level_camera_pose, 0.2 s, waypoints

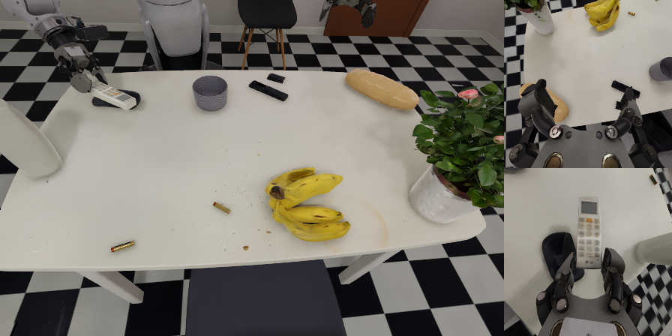R -403 460 608, 57 66 -49, -40 -29 -87, 50. L 274 311 737, -9 59 -80, -99 -1 10, 121. Camera 541, 5 80 60, 100 -6 0
R399615402557566451460471413050 L569578434491559420401499510121

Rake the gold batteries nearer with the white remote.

R405609388555563446479447418008
